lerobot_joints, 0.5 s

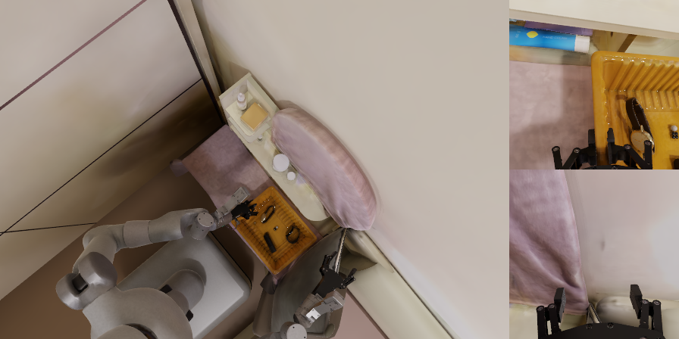R joints 10 7 4 -118 7 53 10, 565 -220 327, 95 16 -26, 16 -99 -2, 71. L joints -4 20 31 -102 -60 33 40, 471 105 56, 71 -18 -68, 0 -97 26, 11. Camera 463 77 1577, 7 8 -99, 77 -64 0
{"right_j1.pos": 10.4, "right_j2.pos": 7.1, "right_j3.pos": 3.9, "right_j4.pos": -117.8, "right_j5.pos": 7.4, "right_j6.pos": 53.2, "right_j7.pos": 9.7, "right_grip.pos": 100, "left_j1.pos": -4.0, "left_j2.pos": 20.4, "left_j3.pos": 31.5, "left_j4.pos": -102.3, "left_j5.pos": -59.5, "left_j6.pos": 33.2, "left_j7.pos": 40.0, "left_grip.pos": 15}

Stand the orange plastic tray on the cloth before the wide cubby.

{"right_j1.pos": 10.4, "right_j2.pos": 7.1, "right_j3.pos": 3.9, "right_j4.pos": -117.8, "right_j5.pos": 7.4, "right_j6.pos": 53.2, "right_j7.pos": 9.7, "right_grip.pos": 100, "left_j1.pos": -1.3, "left_j2.pos": 26.6, "left_j3.pos": 26.0, "left_j4.pos": -104.3, "left_j5.pos": -64.4, "left_j6.pos": 33.2, "left_j7.pos": 32.4, "left_grip.pos": 0}
